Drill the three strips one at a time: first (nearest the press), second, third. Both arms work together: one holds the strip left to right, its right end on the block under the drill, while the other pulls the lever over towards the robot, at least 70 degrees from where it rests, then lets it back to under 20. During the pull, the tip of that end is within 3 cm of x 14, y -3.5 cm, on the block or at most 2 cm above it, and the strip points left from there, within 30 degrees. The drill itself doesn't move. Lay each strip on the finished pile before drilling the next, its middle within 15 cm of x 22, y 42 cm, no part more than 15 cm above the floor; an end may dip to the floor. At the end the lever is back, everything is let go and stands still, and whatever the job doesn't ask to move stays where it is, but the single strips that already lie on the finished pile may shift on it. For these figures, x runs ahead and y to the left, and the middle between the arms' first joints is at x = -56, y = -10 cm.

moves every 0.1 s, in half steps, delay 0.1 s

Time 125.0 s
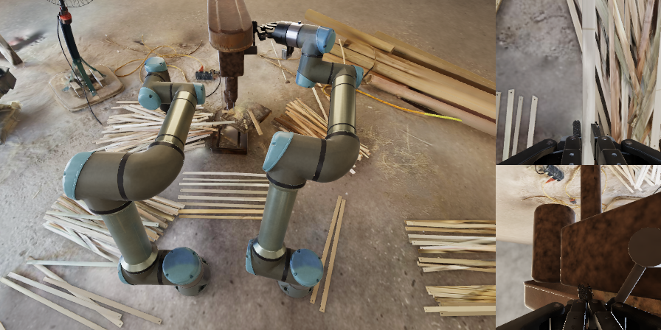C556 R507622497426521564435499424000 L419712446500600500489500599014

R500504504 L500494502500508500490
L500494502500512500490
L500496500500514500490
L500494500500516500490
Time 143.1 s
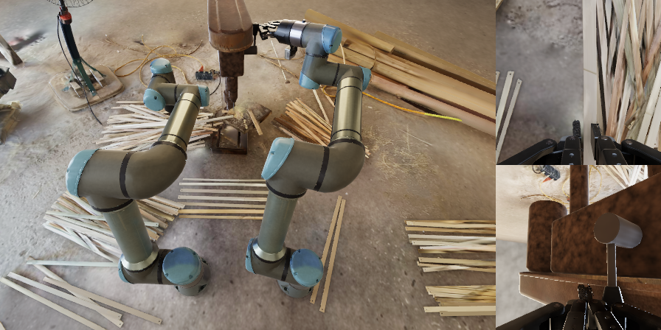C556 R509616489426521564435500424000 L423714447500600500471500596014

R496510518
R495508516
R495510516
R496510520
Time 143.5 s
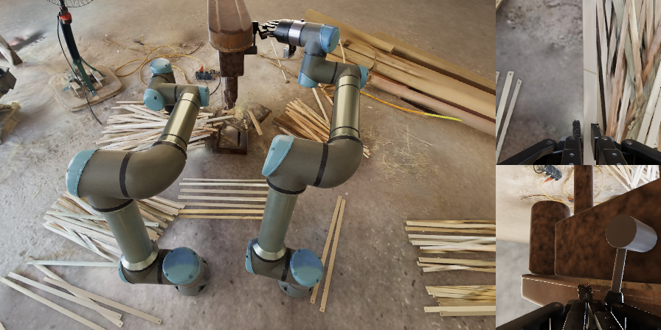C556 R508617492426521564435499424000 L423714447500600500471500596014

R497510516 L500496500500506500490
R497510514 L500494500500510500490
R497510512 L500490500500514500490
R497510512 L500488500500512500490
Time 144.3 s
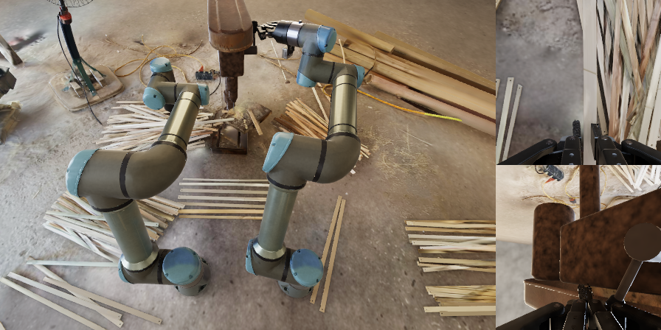C556 R508621496426521564435499424000 L423712447500600499482501598014

R499508506 L500492500502512500490
R499506506 L500494500500512500490
R499506506 L500492500500512500490
R497504506 L500492500500510500490
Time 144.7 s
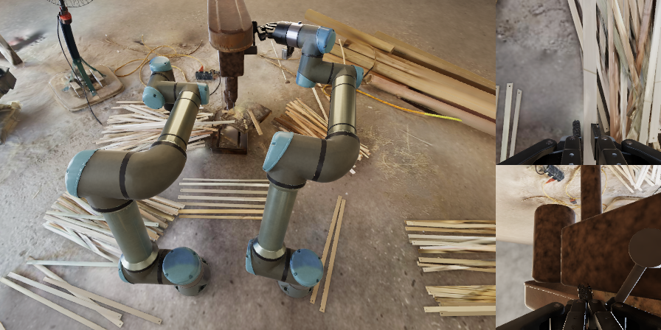C556 R508622497426521564435499424000 L423711447500600500489500599014

R496504504 L500496500500508500490
R498502502 L500494500500510500490
L500492500500514500490
L500492500500518500490
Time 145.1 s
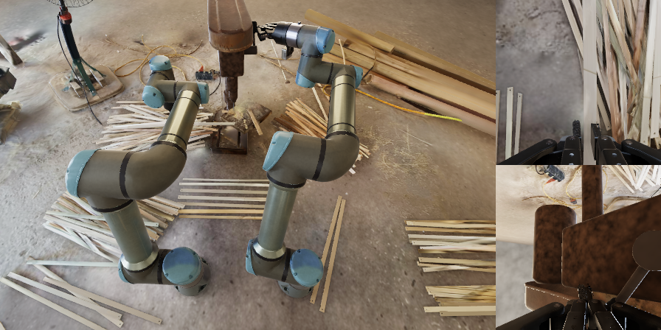C556 R508622498426521564435499424000 L423711447500600499496501600014

L500490500502518500490
L500490500502518500490
L500492502502512500490
L500494500500514500490
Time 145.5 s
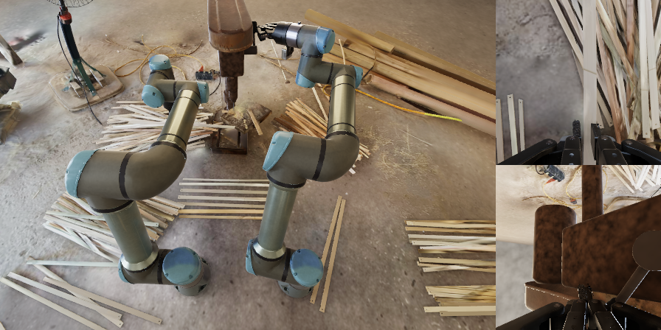C556 R508622498426521564435499424000 L423710447500600500507500600014

L500492500500516500490
L500492500500522500490
L500492502500522500490
L500494502500514500490
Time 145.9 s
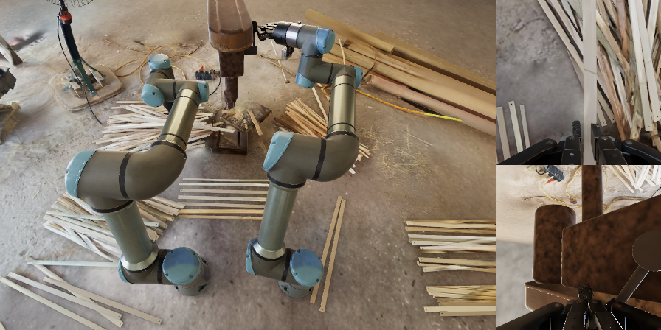C556 R508622498426521564435499424000 L423709447500600500516500599014

L500496500500506500490
hold
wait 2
L489504511
L458522542500494498490
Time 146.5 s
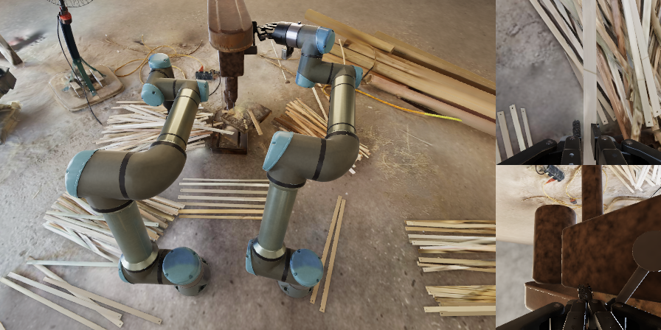C556 R508622498426521564435499424000 L423709447500600500520500598014

L413550582497488494490
L367582610497484490490
L332608616497482486490
L313628603499482486490
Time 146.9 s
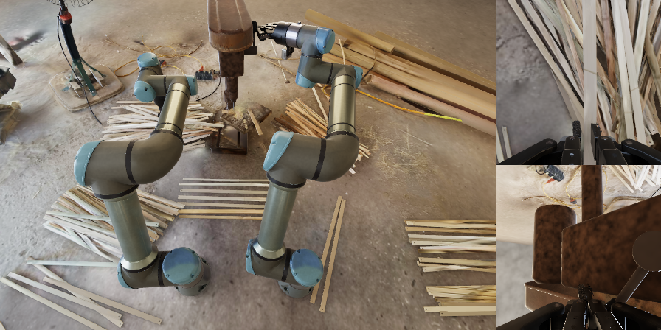C556 R508622498426521564435499424000 L402721465505600499512501599014

L315632581501482488490
L342618552501486490490
L392580528501490494490
L451536510
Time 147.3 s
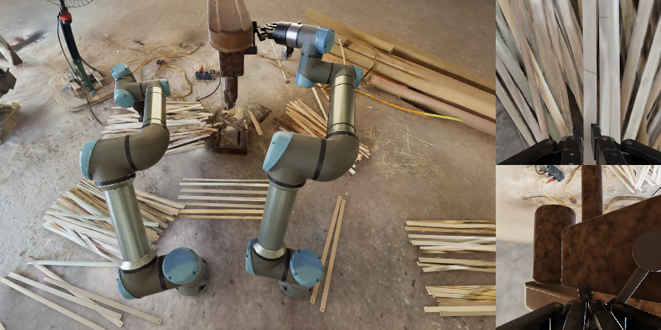C556 R508622498426521564435499424000 L375741475512599500503500600014

L488510501
hold
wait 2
R508500495 L500510502
R515500493 L500522502
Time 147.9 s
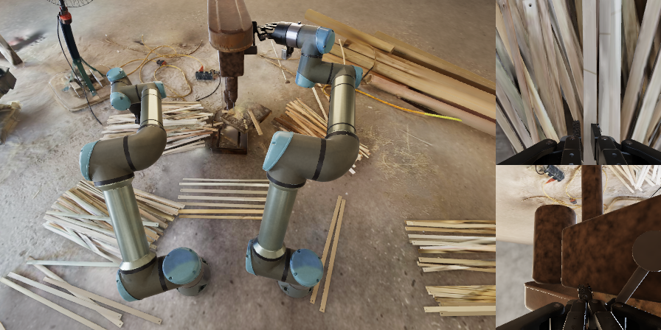C556 R508622498426521564435499424000 L371744476513599500502500600014

R523498486 L500526500
R526492482 L500524500
R528492479 L500516500
R530490479 L500512500
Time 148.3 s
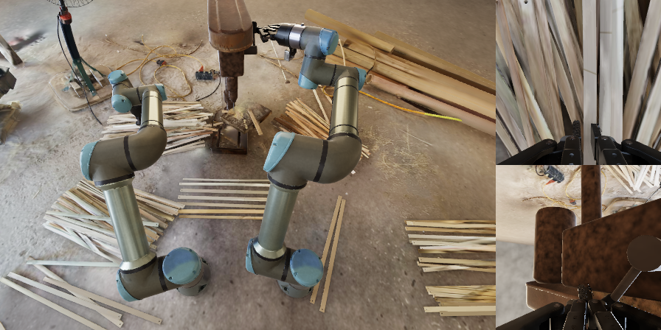C556 R511622495426521564435499424000 L371748476512599500502500600014

R528492479 L502504498498500500520
R528490479 L502500498498500500520
R528492479 L502498498500500500520
R528490479 L500496500500500500511
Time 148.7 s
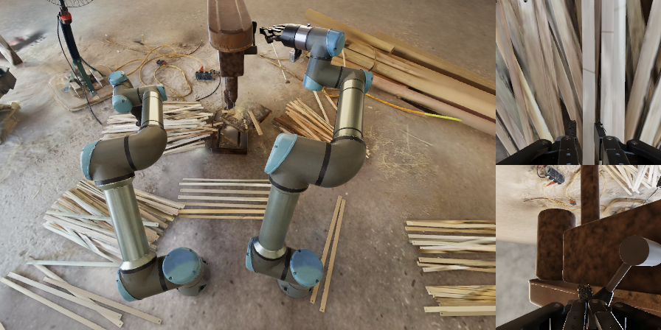C556 R515621492426521564435499424000 L371748476512599499502500600028

R524486482 L500486500
R521478484 L500474500
R519472486500500500540 L500470500
R519470488502500500540 L500464502
